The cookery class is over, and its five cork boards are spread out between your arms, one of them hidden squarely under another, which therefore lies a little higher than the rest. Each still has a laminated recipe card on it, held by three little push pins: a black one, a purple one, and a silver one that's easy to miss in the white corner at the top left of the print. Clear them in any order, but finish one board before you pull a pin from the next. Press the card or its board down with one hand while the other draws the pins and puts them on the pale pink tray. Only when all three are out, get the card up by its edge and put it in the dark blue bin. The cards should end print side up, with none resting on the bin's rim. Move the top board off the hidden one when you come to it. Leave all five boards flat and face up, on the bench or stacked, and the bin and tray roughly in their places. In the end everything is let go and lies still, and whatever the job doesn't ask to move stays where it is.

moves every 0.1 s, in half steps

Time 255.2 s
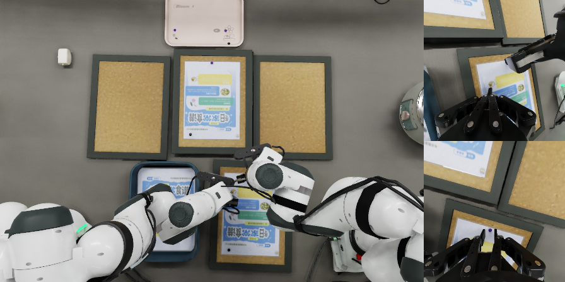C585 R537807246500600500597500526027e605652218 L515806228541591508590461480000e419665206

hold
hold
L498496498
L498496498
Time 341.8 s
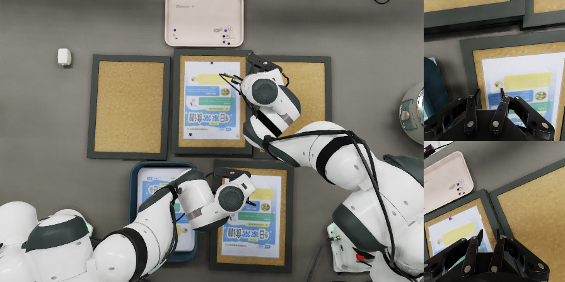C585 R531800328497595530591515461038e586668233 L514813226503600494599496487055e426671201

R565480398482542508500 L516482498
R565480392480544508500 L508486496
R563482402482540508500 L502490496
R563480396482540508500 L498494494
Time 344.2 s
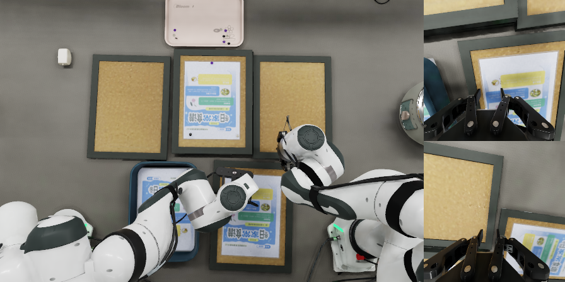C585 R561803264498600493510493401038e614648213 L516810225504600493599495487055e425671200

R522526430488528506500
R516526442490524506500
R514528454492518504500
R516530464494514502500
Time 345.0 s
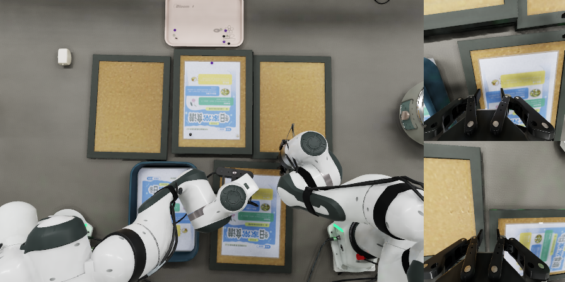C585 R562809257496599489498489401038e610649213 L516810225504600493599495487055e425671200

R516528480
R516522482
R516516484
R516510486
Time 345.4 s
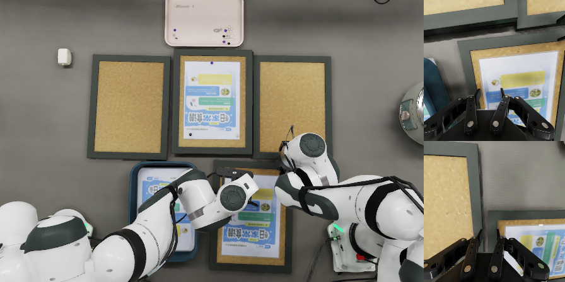C585 R562811256496599489498489401038e607650214 L516810225504600493599495487055e425671200

R514506488
R512504488
R512504488
R514504488
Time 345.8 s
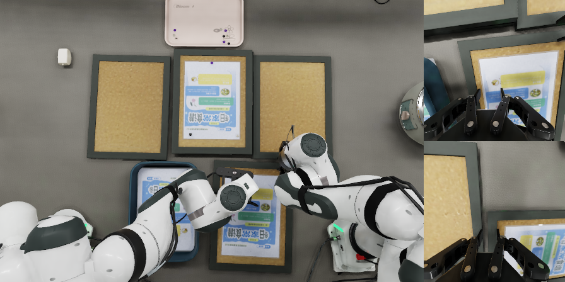C585 R562811256495599489497488401038e607650214 L516810225504600493599495487055e425671200

R514504490
R510502492
R508500494
R508500494
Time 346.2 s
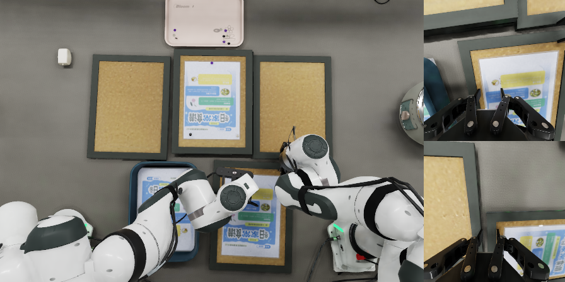C585 R563812256494599489496489401038e607650213 L516810225504600493599495487055e425671200

R508500494
R508500494
R508500494
R508500494
R508500494
R508500494
R508500494
R508500494
R510500494 L500502500
R510500492 L500504500
R512502492 L500504502
R514502492 L500506502
R516502490496500498500 L500508502
R520504488 L502508502
R522504486 L502510502
R526506484 L502512502
R526508484 L502514502
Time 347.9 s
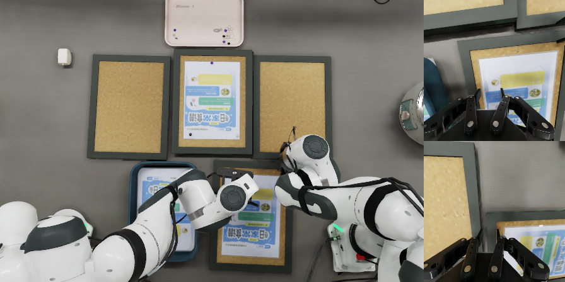C585 R563812256494599489496489401038e607650213 L516810225504600493599495487055e426671200

R528510482 L502516504
R528512482 L502518504
R528514482 L502518504502500500500
R528516482 L502518504
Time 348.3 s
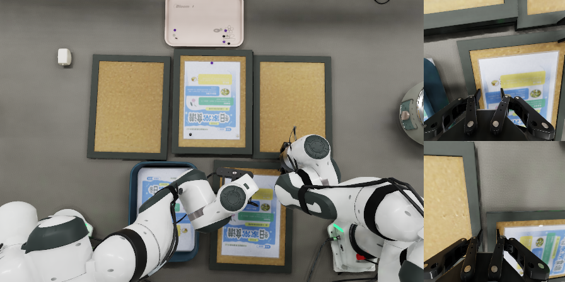C585 R563812256493599489497489401038e607650213 L516811225504600493599495487055e426671200

R528518482496500496500 L502518504
R528518482496500494500 L502518502
R528520482496500494500 L502516502
R528522482496500494500 L502516502
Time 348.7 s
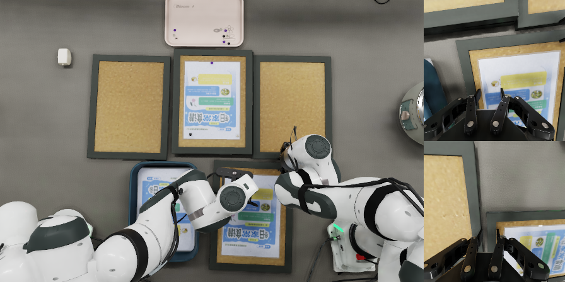C585 R563812256492599489497489401038e607650213 L516812225504600493599495487055e426672200

R528522482496500494500 L502514502
R528522482496500494500 L502514502
R528522482496500492500 L502514502
R528522482496500492500 L502514502
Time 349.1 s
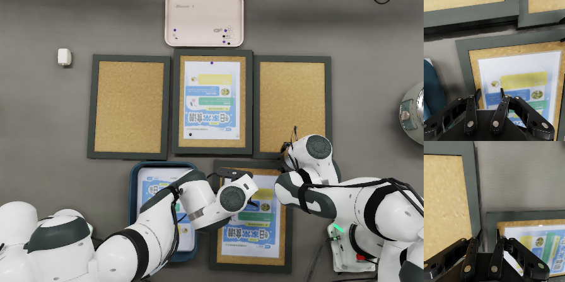C585 R563812256492599489496489401038e607650213 L516813225504600494599495487055e427672200

R528522482496500492500 L502514504
R528522482496500492500 L502512504
R528522482496500492500 L504510502
R528522482496500492500 L504508502
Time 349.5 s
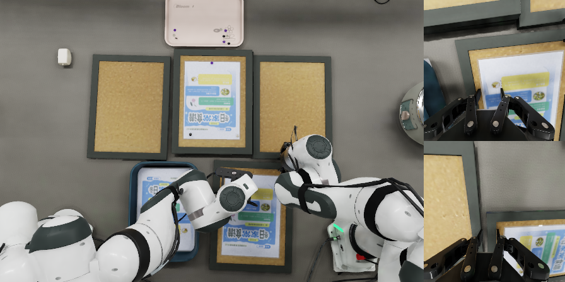C585 R563812256492599489496489401038e607650213 L516814226504600494599495487055e427672200

R528522482496500492500 L506504502
R528522482496500492500 L506504502
R528522482496500492500 L506504502
R528522482496500492500 L506504502
R528522482496500492500 L504504502
R528522482496500492500 L504504502
R528522482496500492500 L502504502
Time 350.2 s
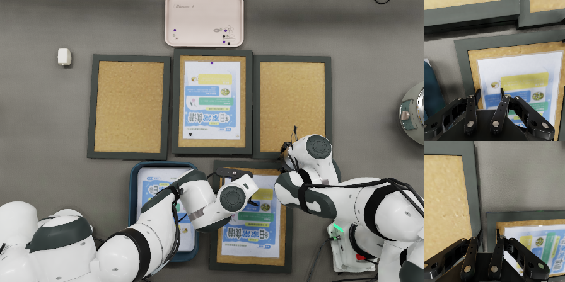C585 R563812256492599489496489401038e607650213 L516814226504600494599495487055e427673200

R528522482496500492500 L500504502
R528522482496500492500 L500504502
R528522482496500492500 L500504502
R528522482496500492500 L500504502
R528522482496500492500 L500504500
R528522482496500492500 L498504500
R528522482496500492500 L498504500
R528518482496500492500 L500504500
R528514482496500492500 L500504500
R528514482496500492493 L502504500
R528514482496500492493 L504504500
R528514482496500492489 L506504500
R528514478494498492495 L506504498
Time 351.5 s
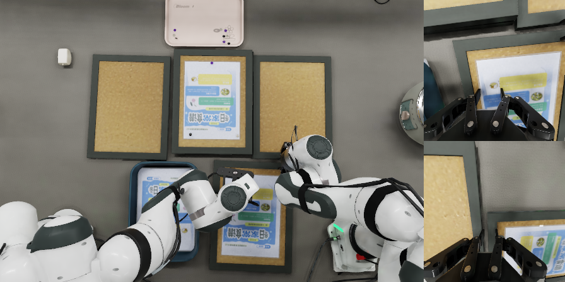C585 R563812256492599490496490401029e607650213 L517814226504600494599495487055e428673200

R528514478494498492470 L506504498
R526514478494498492473 L504504496
R514508490496500494474 L504506494
R500500500500500500485 L500500500
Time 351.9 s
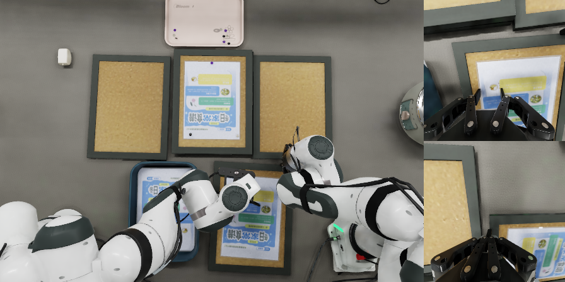C585 R565812256493599490496489401000e607650213 L518814226505600494599495487055e428673200

R500500500 L500500500
hold
hold
hold
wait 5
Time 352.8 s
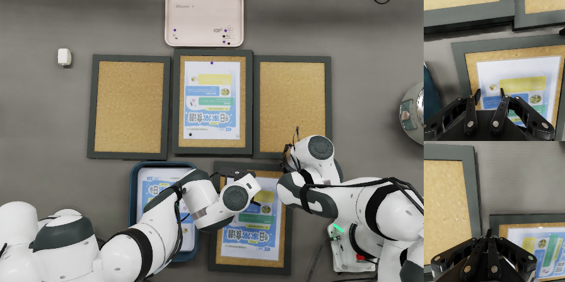C585 R565812256493599490496489401001e607650213 L518814226504600494599495487055e428674200

hold
hold
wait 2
R500496500
R500492500
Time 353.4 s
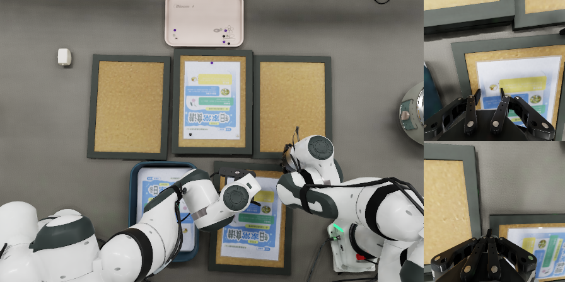C585 R565812256493599490497489401001e607650213 L518814226504600493599495487055e428674200

R500488500
R500484500
R500484500500506502500
R498484500500508502500
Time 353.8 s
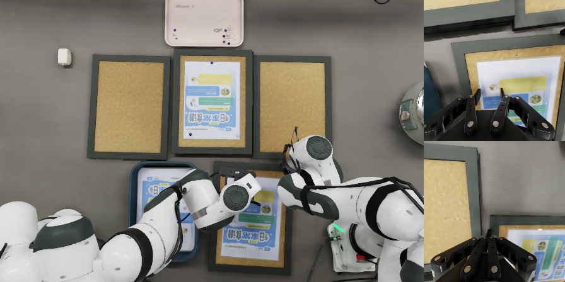C585 R565812256494599490499490401001e607650213 L518814226504600493599495487055e428674200

R498482498500508502540
R498482496500508502540
R498482492500508502540
R496482490500508502526
